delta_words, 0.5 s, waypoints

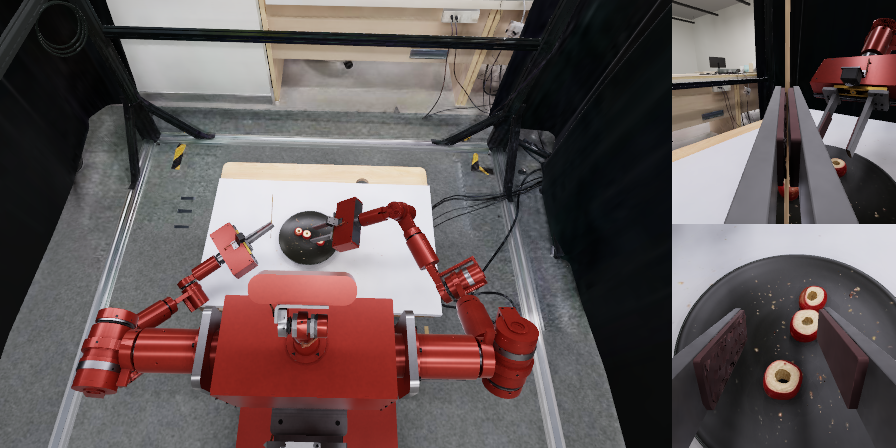R -47 1186 622, -78 63 7, 10 2 99, 42. L -190 1110 608, 81 -17 55, 56 0 -83, 1. Camera 1257, 1 87 49, 100 -2 0

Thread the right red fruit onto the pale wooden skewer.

R right 15 down 42 near 3 tipaway 0 close 1 L close 1
